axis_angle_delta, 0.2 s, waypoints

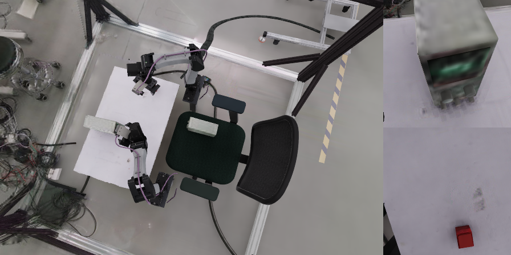R 232 -198 231, 11 33 -94, 96 -27 2, 90. L 304 85 154, 83 -7 -56, -9 -100 -1, 89. Camera -154 119 1391, 5 -15 -99, -96 -29 -1

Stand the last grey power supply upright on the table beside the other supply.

right position: -4.6 4.6 -2.5; rotation: 0.03 0.06 1.00 24.0
left position: -2.2 8.0 2.7; rotation: 0.15 0.88 -0.45 8.7; gripper: 9.0
